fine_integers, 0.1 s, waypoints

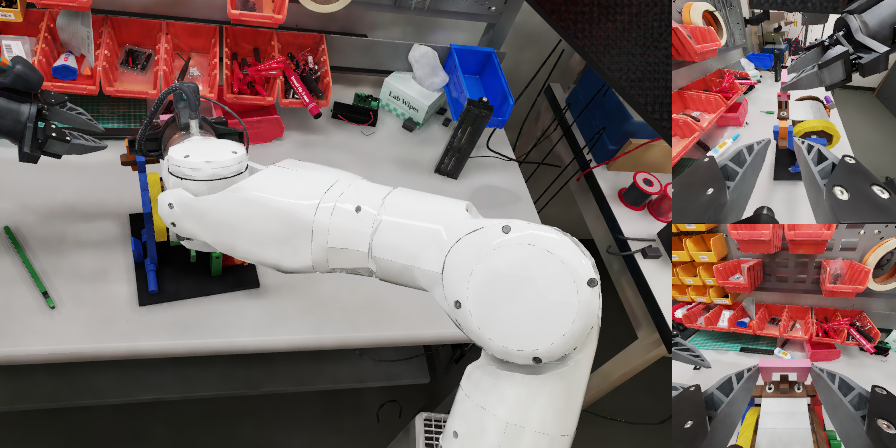R 586 104 249, 83 25 -50, 28 -96 0, 55. L 565 220 225, 23 -83 -50, -96 -28 3, 26. Camera -15 -8 858, 60 -15 -79, 0 -98 18
58583,10408,24898,-25711,-3706,-14879,5518,56492,21974,22486,18469,-13552,10349,2590

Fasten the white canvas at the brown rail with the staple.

58583,10408,24698,-25599,-3899,-14991,1442,56445,21891,22436,18405,-13470,10420,2622
